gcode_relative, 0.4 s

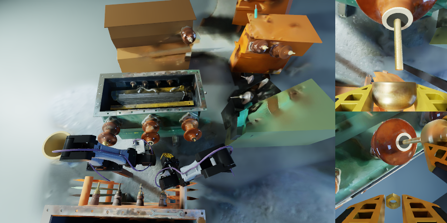R 52 -34 801, 80 43 -42, -17 83 53, 14. L 63 70 767, 39 -27 -88, 22 -90 37, 37. Camera -145 -42 1767, 45 0 -89, 1 -100 1

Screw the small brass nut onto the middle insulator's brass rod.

T1 G91 G1 X0.0 Y0.0 Z0.0 A0.0 B0.0 C0.0 S0.0
T2 G91 G1 X23.9 Y-0.7 Z-8.6 A0.0 B0.2 C0.5 S25.7
